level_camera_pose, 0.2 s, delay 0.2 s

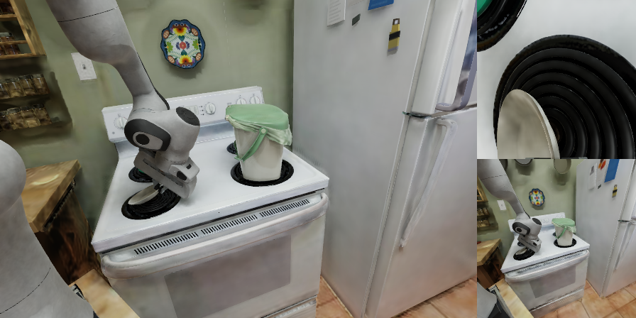R -289 382 642, -52 84 18, 79 55 -26, 6. Camera 438, -4 43 90, 100 9 0
R428595410448584518579555474006

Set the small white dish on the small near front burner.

R428600411449585517580553473031
